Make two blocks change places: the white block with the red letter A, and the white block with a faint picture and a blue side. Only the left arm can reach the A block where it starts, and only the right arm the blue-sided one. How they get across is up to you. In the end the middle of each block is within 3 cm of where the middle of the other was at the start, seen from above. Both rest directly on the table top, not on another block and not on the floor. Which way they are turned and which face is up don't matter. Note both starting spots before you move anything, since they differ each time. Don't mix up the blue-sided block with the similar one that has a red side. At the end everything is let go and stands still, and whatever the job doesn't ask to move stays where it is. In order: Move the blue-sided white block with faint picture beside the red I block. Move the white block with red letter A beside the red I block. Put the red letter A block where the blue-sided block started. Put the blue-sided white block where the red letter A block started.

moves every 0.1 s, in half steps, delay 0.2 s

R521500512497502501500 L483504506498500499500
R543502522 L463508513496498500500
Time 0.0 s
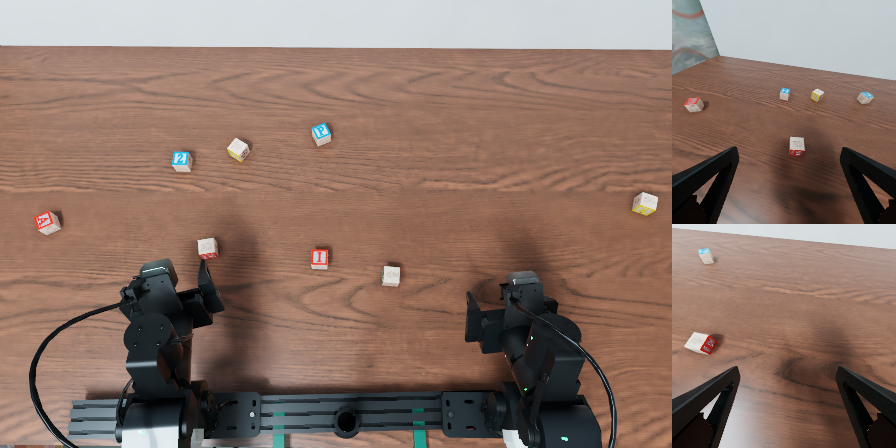C570 R566700291494559580599495511091 L436690298482540590597493523091

R554504531492500502494 L451516521488500498494
R543504534491490504494 L459526523480508495494
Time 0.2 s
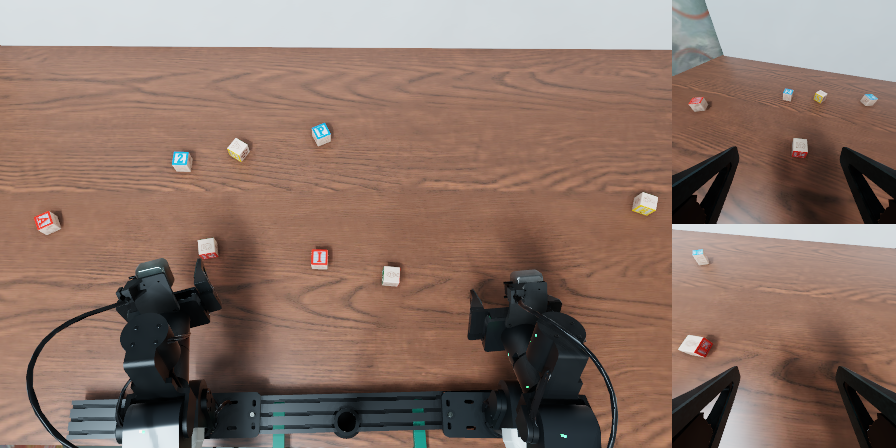C570 R572700293501560580600495502091 L431690299476539589595492529091

R539500536491488504494 L463526525478512494494
R545486542494492503500 L463508529484512496500
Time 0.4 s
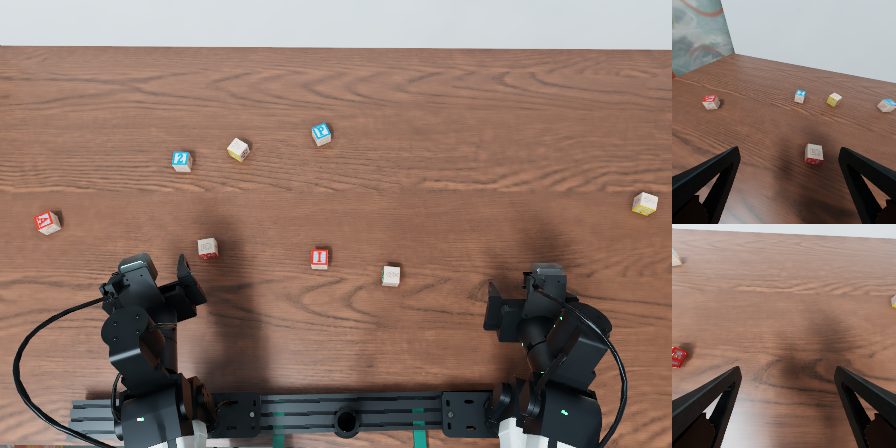C570 R578703295503565576600497500086 L426693300474546585594492533086

R555470550497496501500 L458490534489510499495
R562466554498500499500 L451484537491508500500
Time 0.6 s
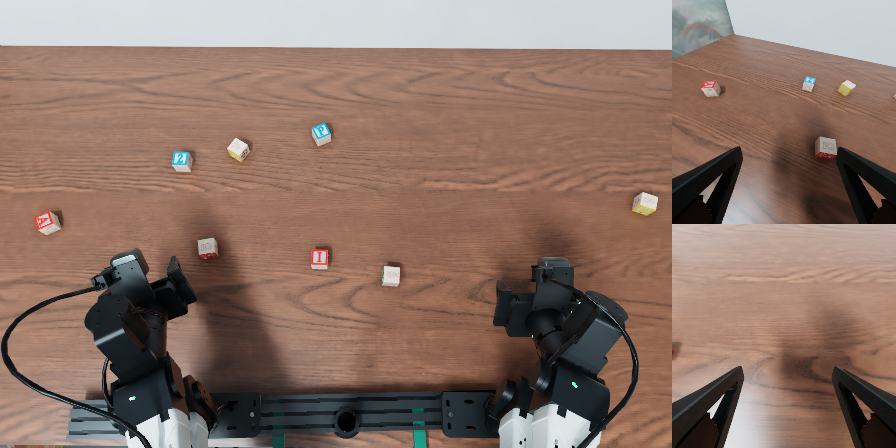C570 R582706297501569572600499500083 L422698301476554581594491534084

R567470552498502499494 L445484535488506500495
R571472552498504499494 L441486535488504500500
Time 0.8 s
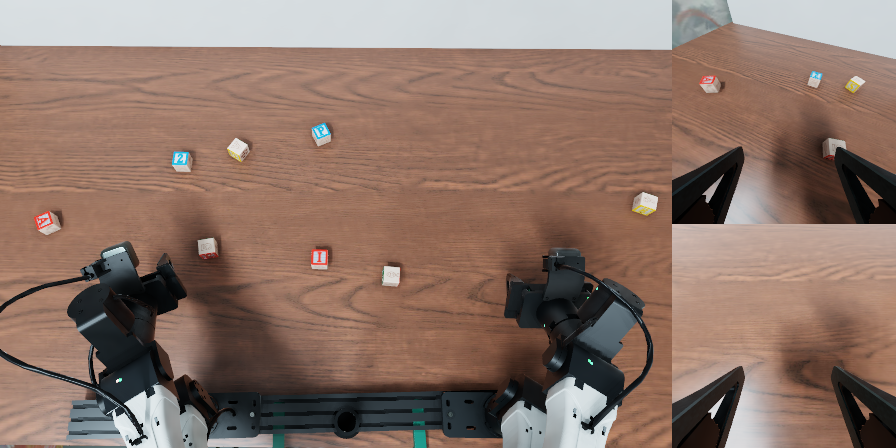C570 R587705300501572570600500498083 L418699303477558578593491535081

R575472554498506499495 L438484536490502501495
R578474554497506498500 L435484537492502502500
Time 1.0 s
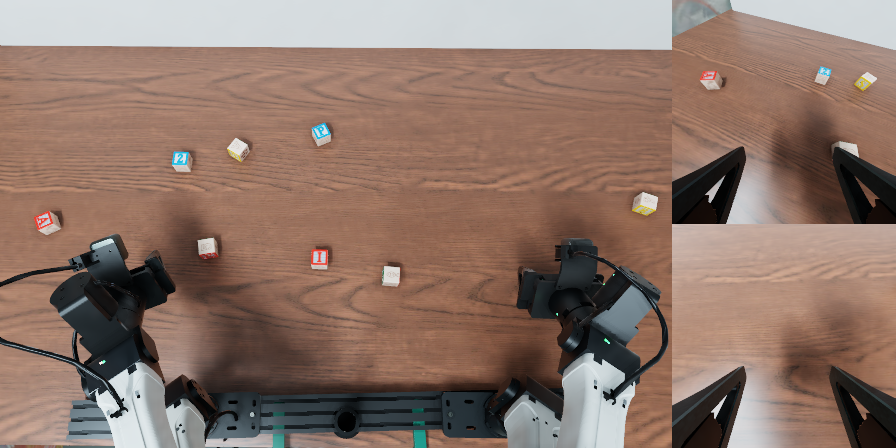C570 R592706303501575566600502496077 L413700304478564574593491536078

R581472556498508496495 L433488537489500503495
R584476555496510495500 L430486538491500504500
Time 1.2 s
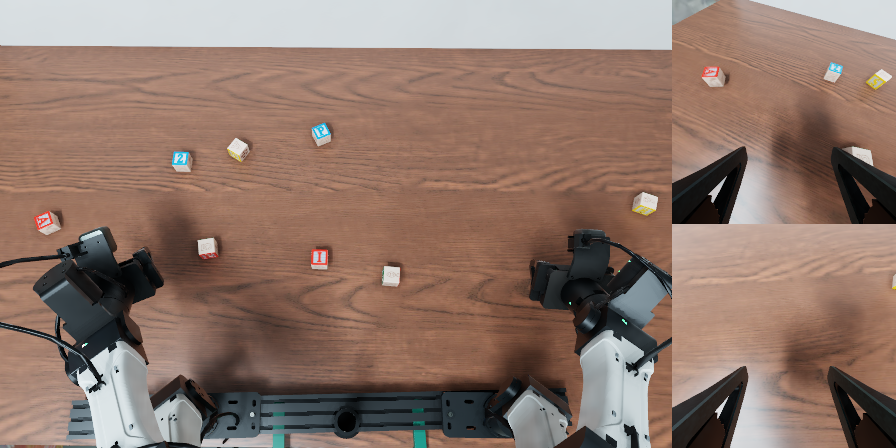C570 R598706306501577563600504494075 L408702306479569569592490538075

R587478554496512495500 L429488535489498503500
R590480552494512494500 L427494532487498502500
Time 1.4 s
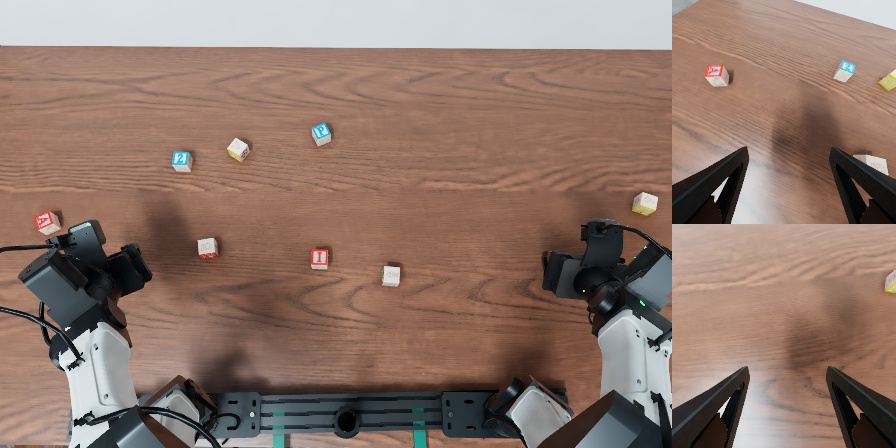C570 R603706310501579561600505492072 L403702309479572567592491539072

R591484547491514495494 L425496531485496503494
R591486547491514495494 L421498529485496503494
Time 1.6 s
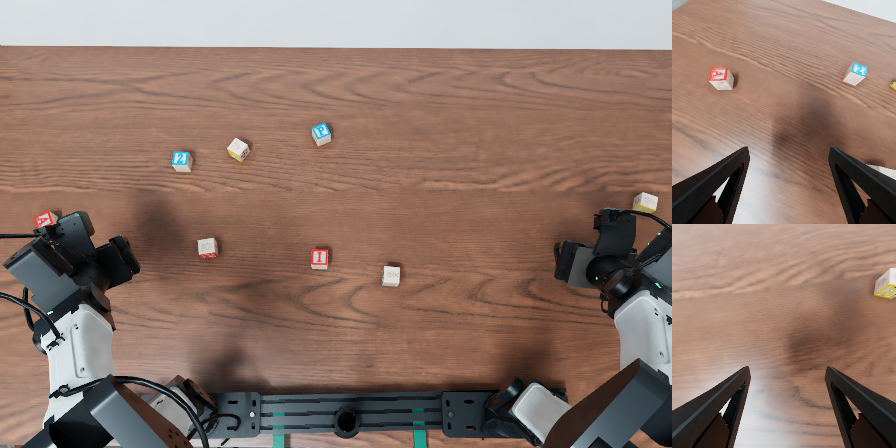C570 R609706313503581559599505489072 L399703311480575563591491540072

R591488547491514495495 L421498529484494504495
R592490545491516495500 L420500528484494504500
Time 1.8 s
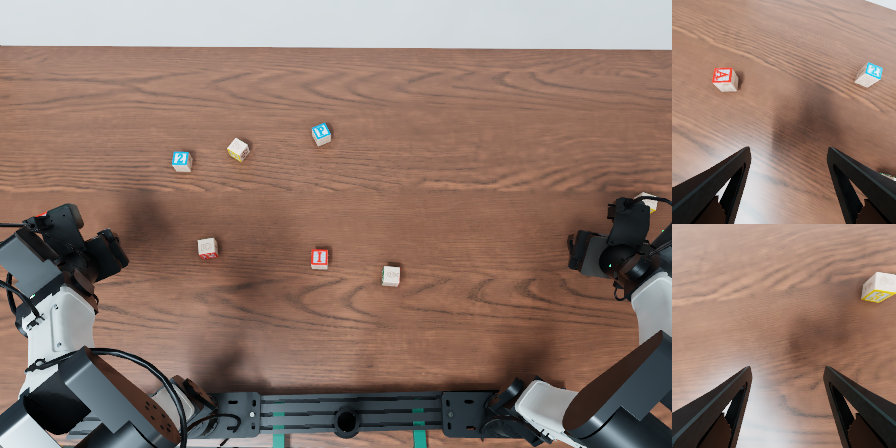C570 R615706317504583556599504486066 L394704313481579559591491541067

R592492545490516497500 L420502528482494503500
R593492544490518497500 L416502526482494503500
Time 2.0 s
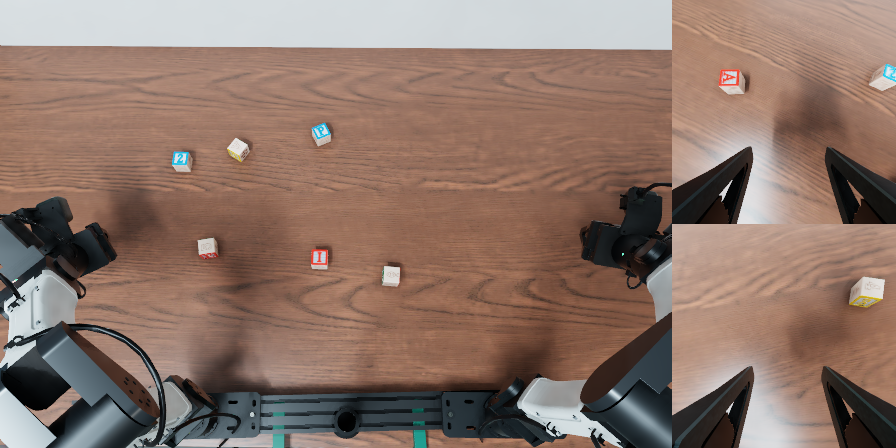C570 R621707320506585552598504483064 L389705315481582554590492543065

R593492544490518497500 L416502526482492503500
R591494543490518497500 L417502524484492504500
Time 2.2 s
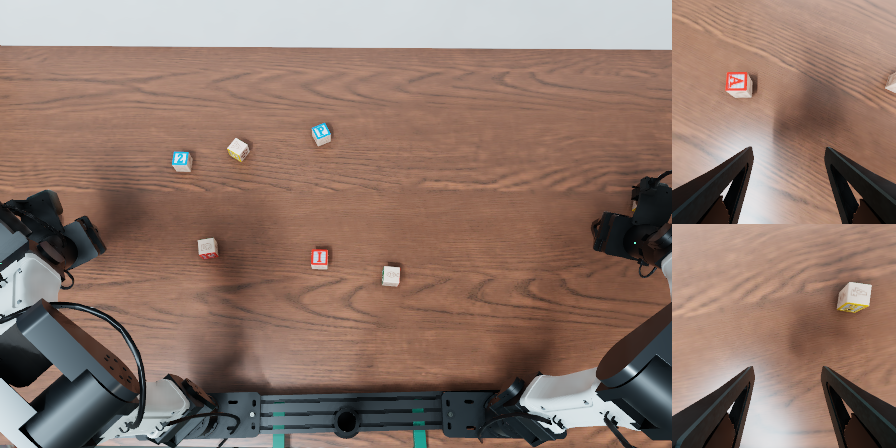C570 R627708323506587549598504480064 L383707317482585549589493545065

R569492532493514496500 L439500518490496506500
R564494529495514497500 L444500514491496504500
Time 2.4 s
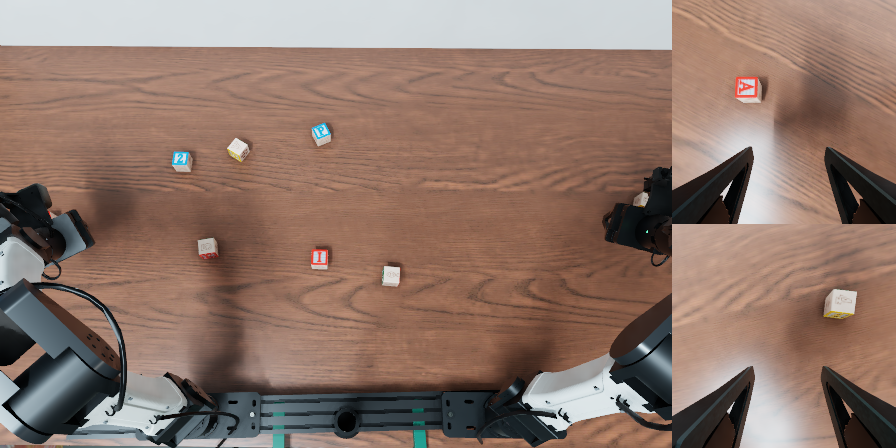C570 R633708326508589545597504477064 L378708319482588544588495547065

R560492528495512497500 L448500514489496503500
R564494529496512495500 L443500518491496504500
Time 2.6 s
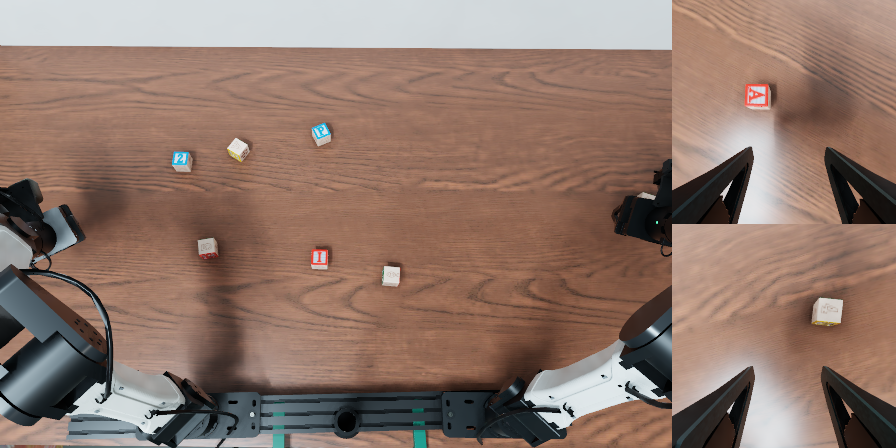C570 R636709328508590542597503475064 L375709320482589541588496548065

R550494522498512496500 L454500513493496505500
R545494519499510497500 L458500508495498504500
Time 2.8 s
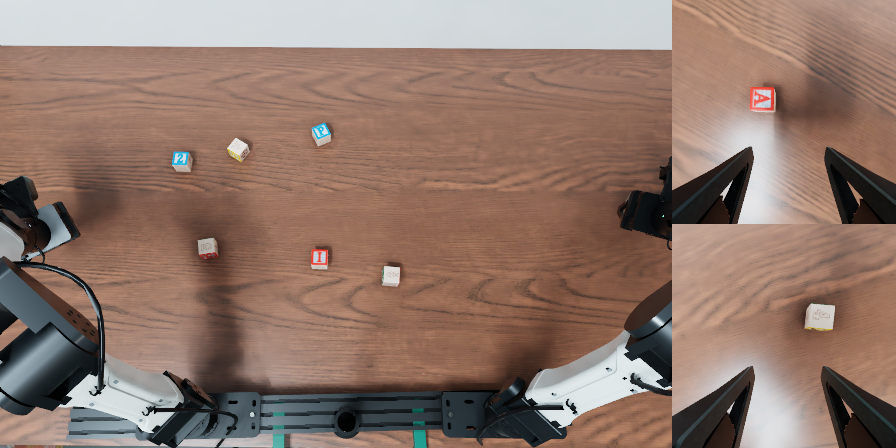C570 R640709330509591540596503473064 L372709321482591538587497549065

R541492517499508497500 L464498507
R541492517502508497500 L464498507
